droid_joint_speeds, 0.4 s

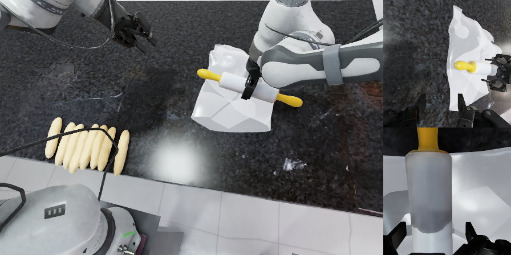R joints 152 -54 -123 -110 -53 136 152, 561 -13 50, 0 16 -99, -99 13 2, 88. L joints 30 10 -17 -120 -36 118 28, 553 314 223, 6 -57 -82, 8 -82 57, 50. Camera 78 -15 717, 39 22 -89, 24 -96 -13

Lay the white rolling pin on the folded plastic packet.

[0.01, 0.00, 0.00, 0.01, 0.01, 0.00, 0.00, 0.00, 0.00, 0.00, 0.00, 0.00, 0.00, 0.00, 0.00, 0.44]
